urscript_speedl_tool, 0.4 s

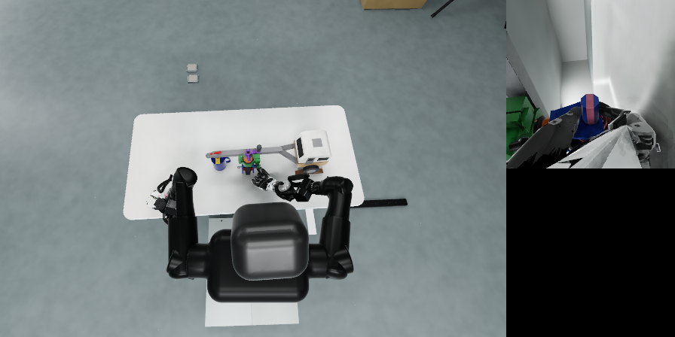R 36 1161 442, -48 9 87, -3 99 -12, 19, tips -17 122 198, -18 161 214, -29 117 165, -49 121 160, -70 124 156. L -414 1201 294, 15 93 34, -92 1 40, 21, tips 20 108 206, 22 161 209, 30 114 158, 51 119 153, 72 125 149. Camera 1207, 1 94 35, 100 -1 0

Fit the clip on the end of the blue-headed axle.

speedl(in_tool([-0.007, 0.003, 0.004, -0.01, 0.00, 0.00]), a=5) # right
rq_move(255) # right
set_thumb([0.000, 0.000, 0.000]) # right
set_index([0.000, 0.000, 0.000]) # right
set_middle([0.000, 0.000, 0.000]) # right
set_ring([0.000, 0.000, 0.000]) # right
set_little([0.000, 0.000, 0.000]) # right
speedl(in_tool([-0.029, -0.013, -0.058, 0.02, -0.02, -0.03]), a=5) # left
rq_move(255) # left
set_thumb([0.000, 0.000, 0.000]) # left
set_index([0.000, 0.000, 0.000]) # left
set_middle([0.000, 0.000, 0.000]) # left
set_ring([0.000, 0.000, 0.000]) # left
set_little([0.000, 0.000, 0.000]) # left
